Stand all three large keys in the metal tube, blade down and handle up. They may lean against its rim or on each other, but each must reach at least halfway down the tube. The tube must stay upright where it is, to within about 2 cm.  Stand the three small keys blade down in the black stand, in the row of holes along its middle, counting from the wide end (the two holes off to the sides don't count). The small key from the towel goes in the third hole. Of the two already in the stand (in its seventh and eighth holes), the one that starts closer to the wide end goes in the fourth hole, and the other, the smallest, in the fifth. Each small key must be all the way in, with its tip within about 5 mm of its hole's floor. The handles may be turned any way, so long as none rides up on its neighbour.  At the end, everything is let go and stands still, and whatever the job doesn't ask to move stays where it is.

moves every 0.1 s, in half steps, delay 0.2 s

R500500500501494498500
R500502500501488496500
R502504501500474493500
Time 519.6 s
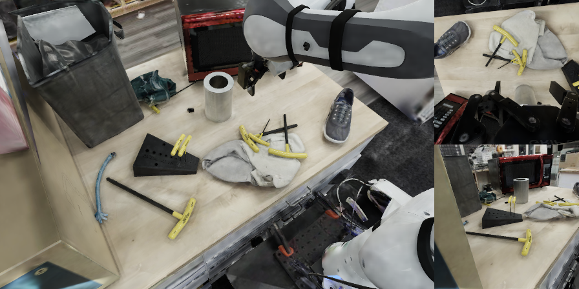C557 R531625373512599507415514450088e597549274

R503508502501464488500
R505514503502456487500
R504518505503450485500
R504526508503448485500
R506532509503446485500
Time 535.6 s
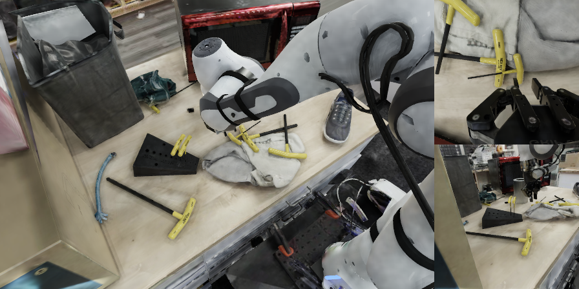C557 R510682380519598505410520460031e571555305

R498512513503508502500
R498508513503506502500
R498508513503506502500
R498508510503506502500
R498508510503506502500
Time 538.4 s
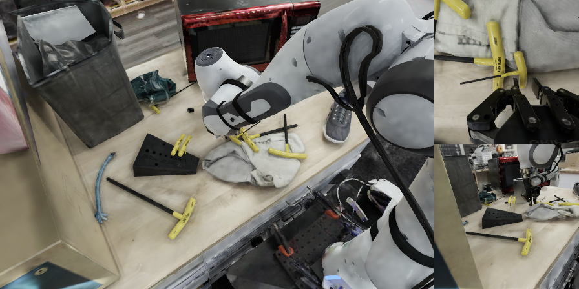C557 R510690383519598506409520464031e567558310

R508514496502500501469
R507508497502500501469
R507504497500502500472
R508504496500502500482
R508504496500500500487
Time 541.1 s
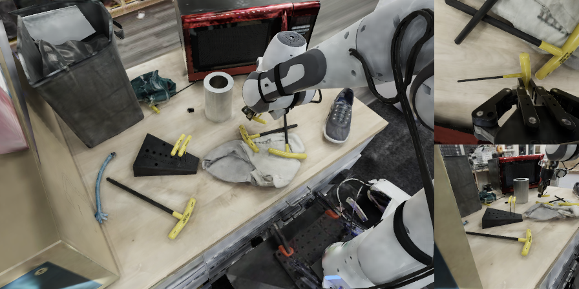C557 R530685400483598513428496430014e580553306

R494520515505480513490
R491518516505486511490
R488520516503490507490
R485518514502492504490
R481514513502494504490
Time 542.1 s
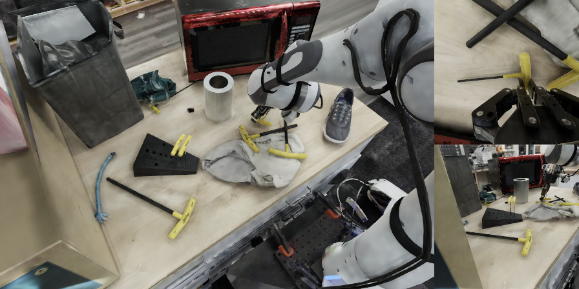C557 R533692402475596512437493422014e580555311

R484502516502496504490
R500500500500500500490
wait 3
R498496503
R495492504
R491492509
R486492512
R481494516
R477494518
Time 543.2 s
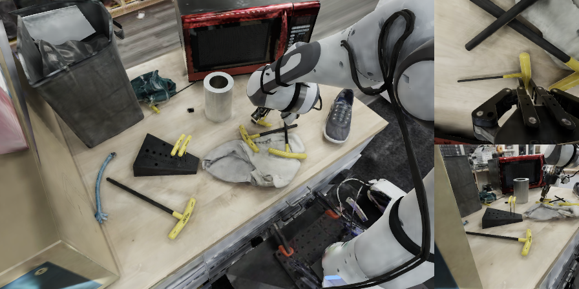C557 R534693402475596512437494423014e580556312

R477494518500500500517
R477494518499498502517
R478494517500498503517
R481496516500498503508
R481476516
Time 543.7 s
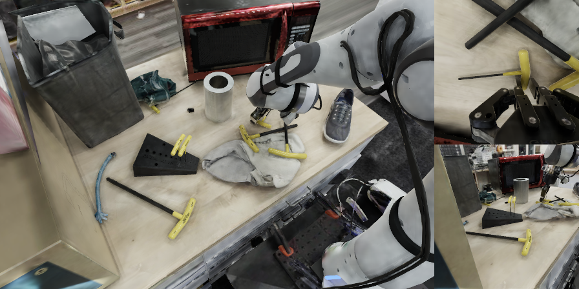C557 R533693402476596512436494423026e579556312

R481454516
R484444513501488496540
R488438504502478490540
R491446499505468482540
R493458493506462477540
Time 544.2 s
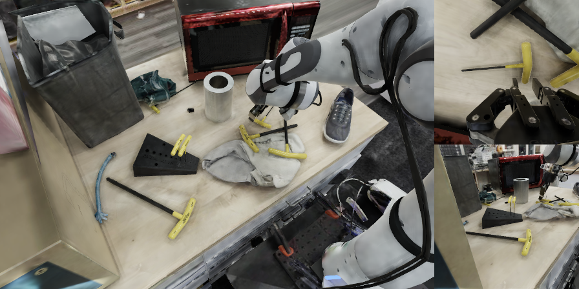C557 R532689404477596513439496421037e580555311

R497468490506458475538
R499474492507456473529
R502476494507456473520
R503476492508456471511
R505474493506458470500
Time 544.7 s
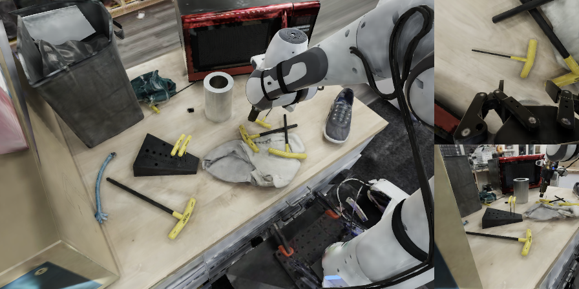C557 R532685404489598515461509408081e581554308

R506472492506458470500
R507470493506458470500
R507470493507456469500
R509470494507456469500
R509472494507456469500
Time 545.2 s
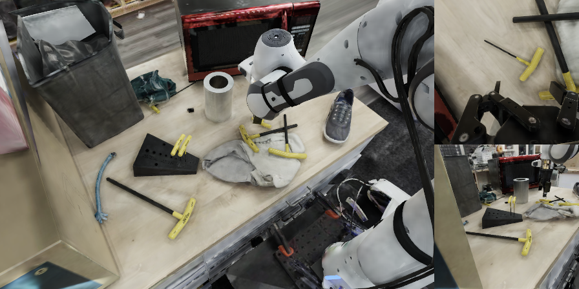C557 R534683402502598520491520402088e580553306

R511472495507456466500
R512472494507454466500
R511472495507454466500
R511472495507454466500
R512474494505454465500
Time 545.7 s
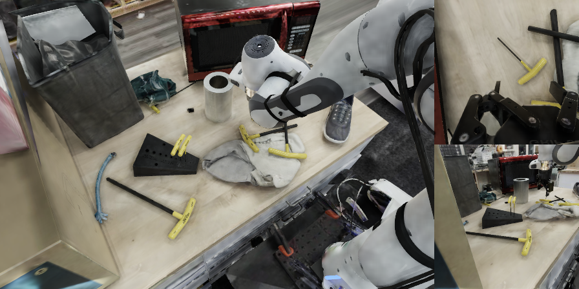C557 R535681402514595527519524405088e580553304

R511476491505454465500
R511476491505454465500
R509478491505454465500
R507478493504454463500
R505480493504456463500
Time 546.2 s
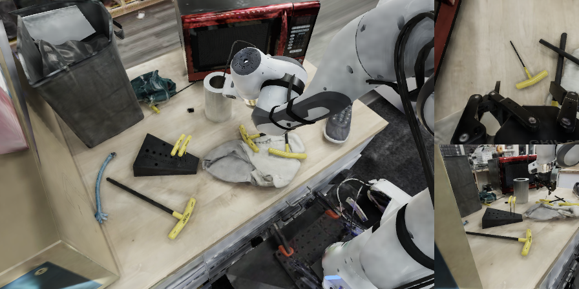C557 R536679402525589538552521417088e580553303

R503484495503456461500
R500486497503456461500
R499502502501462467500
R498516506501470474500
R499524509501478478500
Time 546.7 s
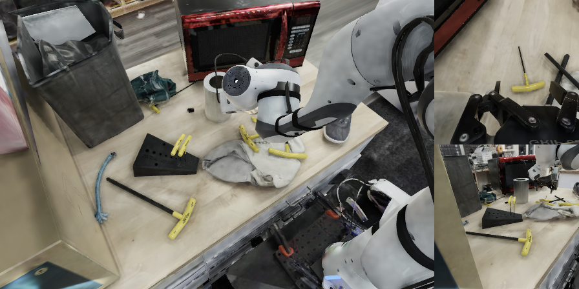C557 R537679402531581549576510435088e579553303

R499524509500484483500
R497520508498490489500
R495514511500494493500
R494510513501496496500
R492510514
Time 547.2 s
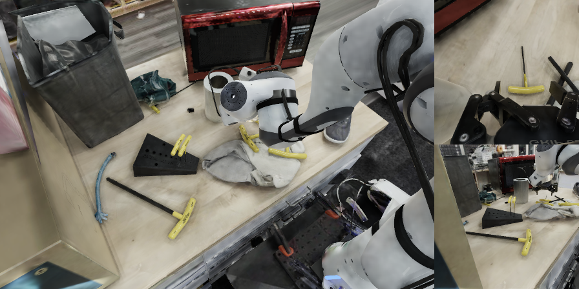C557 R538683402533578553583502445088e577554305

R491512516
R491510516
R490506515
R490502515
R490498515
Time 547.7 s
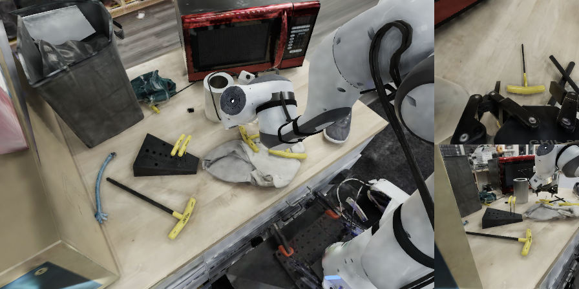C557 R539686402534578553584499446088e575555307

R490496515
R491496513
R494500508
R497502505
hold
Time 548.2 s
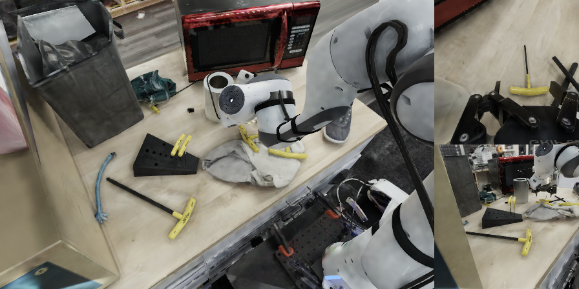C557 R537686403534577553584500446088e575555308

hold
hold
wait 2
R505504496495500504500
R511508495491500506500
R516512494485500507500
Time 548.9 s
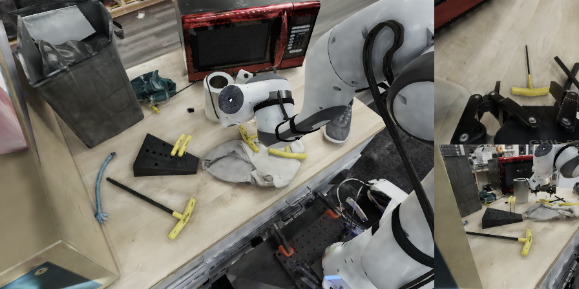C557 R537687404534577553584500446088e574555308

R520516489483498507500
R520516485480498508500
R520516482480498508500
R519516479480498508500
R515510482485496504500
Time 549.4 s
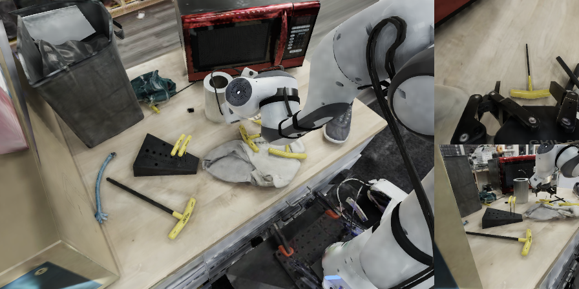C557 R539689405530582549584502446088e575556309

R512506484490496503500
R507502483492498501500
R505502482493498500500
R504500483493498500500
R504500483496498499500
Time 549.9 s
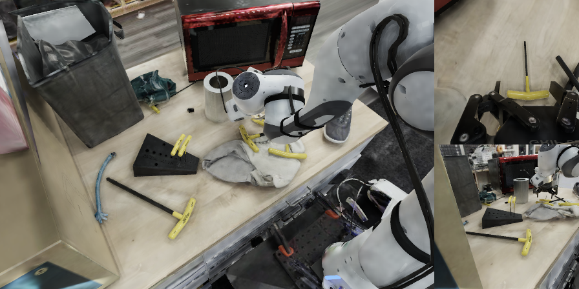C557 R540690404527585545584502446088e577556310

R505498486
R504496488
R503494492
R501494496
R501496498
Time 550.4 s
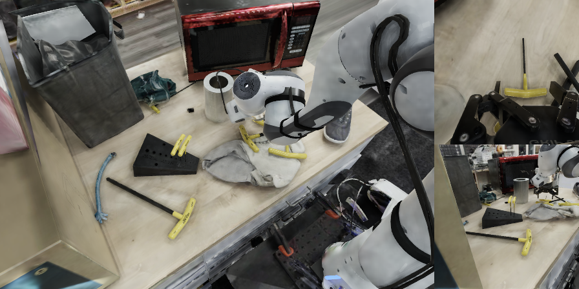C557 R541691403527586543584500446088e577555310

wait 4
R499506502
R499512502
R499518502
R499522502
R498526503
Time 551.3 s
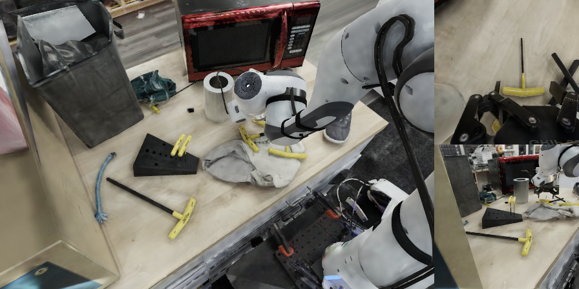C557 R541690402527586543584500446088e577555309

R498528506
R497524508
R498518510
R498512510
R496510512
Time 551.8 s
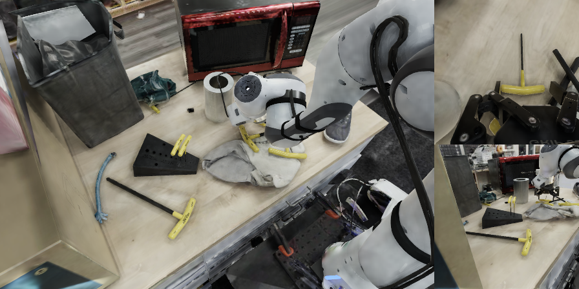C557 R541693401527587542585499447088e577555310

R496510512
R498510513
R496508512
R496506512
R496504509
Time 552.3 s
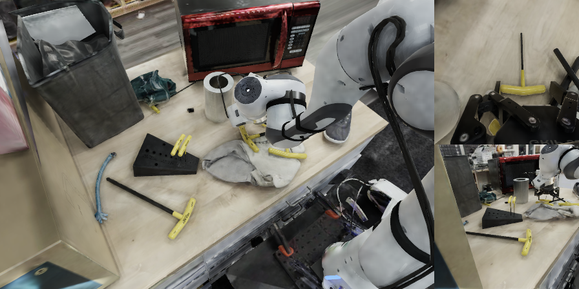C557 R541694401527586543585500447088e576556310

R495502507
hold
hold
hold
R500498497
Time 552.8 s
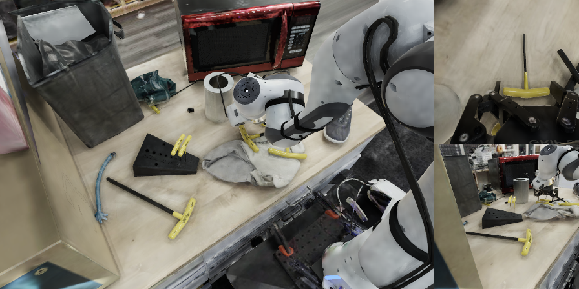C557 R541695402527586543584500446088e575557312

R500498497
R500498497
R501498498
R502498497
R502498497
R502498497
R502498497
R502498497
R504498498
R502498497
R502498497
R502498497
R502498497
R502498497498500499460
R502496497498500499460
R501498498498500499460
R502498497498500499460
R501500498498500499460
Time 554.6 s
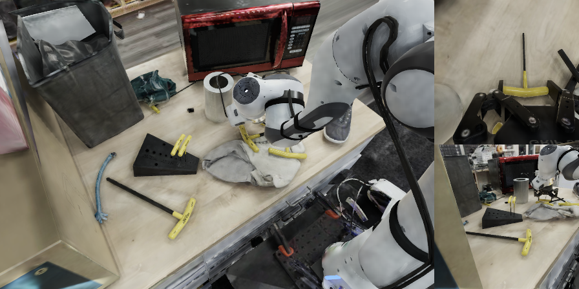C557 R541694402527586543584500446079e575557312

R501500498498500499460
hold
hold
R501478498
R500458500
R489426488497504508490
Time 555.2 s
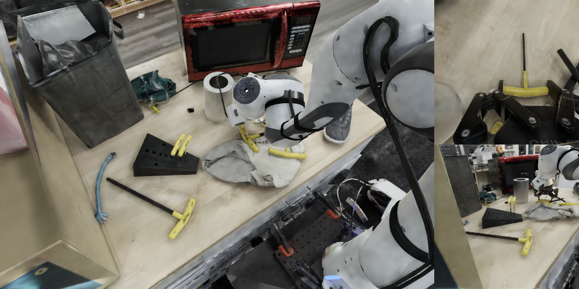C557 R541694402527586543584500446079e576556311

R478402475497506515490
R462400456493512527490
R453410442490516535490
R441424434487518540490
R431434434486520544490
